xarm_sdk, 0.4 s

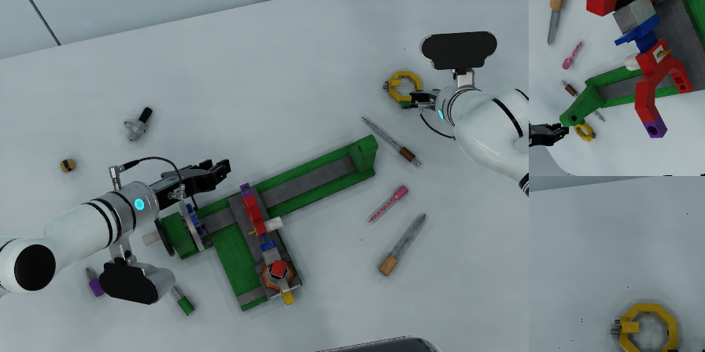R 452 -325 50, 47 -10 -88, -22 -98 -1, 21. L 386 49 167, 35 -68 -64, 37 73 -57, 25. Camera 112 49 1063, 26 -7 -96, -26 -97 0
right.set_servo_cartesian([451.7, -325.3, 49.5, -179.4, -28.5, -12.8])
right.set_gripper_position(287)
left.set_servo_cartesian([386.5, 48.7, 167.0, -138.2, 30.6, 177.7])
left.set_gripper_position(339)

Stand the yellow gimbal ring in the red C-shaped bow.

right.set_servo_cartesian([473.3, -326.7, 35.0, -178.9, -28.4, -13.5])
right.set_gripper_position(272)
left.set_servo_cartesian([386.4, 48.6, 166.9, -138.3, 30.6, 177.6])
left.set_gripper_position(347)
